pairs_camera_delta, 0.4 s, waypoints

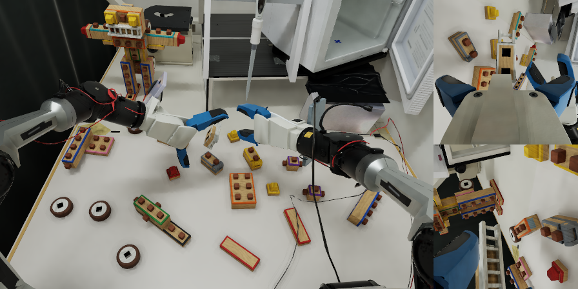R 66 -60 749, -53 -30 79, 5 93 38, 48. L -18 -9 748, 76 21 62, 56 -69 -46, 29. Camera 705, 5 -66 -75

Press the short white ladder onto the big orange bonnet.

R: position x=+37 y=-19 z=-32 rotation rx=-1.4 ry=-7.5 rz=+7.6 grip=-1 | L: position x=+44 y=-43 z=-19 rotation rx=-8.1 ry=+8.9 rz=-13.0 grip=-29
